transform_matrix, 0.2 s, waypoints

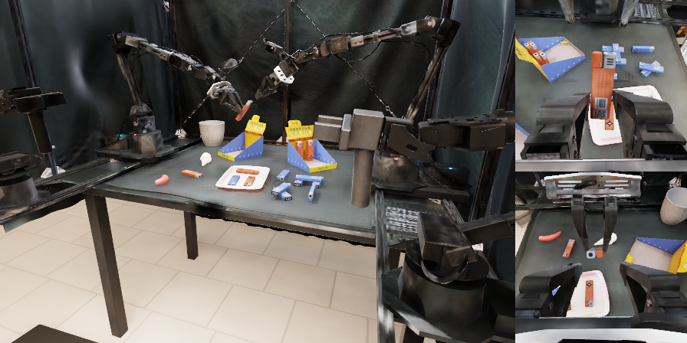R 7 -28 272, 1 81 -58, 100 -2 -1, 45. L -1 42 219, 0 -80 -60, -100 -3 5, 24. Camera -979 -378 350, 89 33 -32, 35 -94 0
right matrix: 0.019 1.000 0.007 0.007 0.582 -0.016 0.813 -0.028 0.813 -0.011 -0.582 0.272; gripper: 0.045
left matrix: 0.058 -0.998 -0.003 -0.001 -0.598 -0.032 -0.801 0.042 0.800 0.048 -0.599 0.219; gripper: 0.024

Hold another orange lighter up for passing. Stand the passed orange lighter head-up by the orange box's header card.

right matrix: 0.011 1.000 -0.004 0.003 0.572 -0.003 0.820 -0.026 0.820 -0.011 -0.572 0.274; gripper: 0.047
left matrix: 0.067 -0.998 0.001 0.002 -0.576 -0.039 -0.817 0.037 0.815 0.055 -0.577 0.230; gripper: 0.000
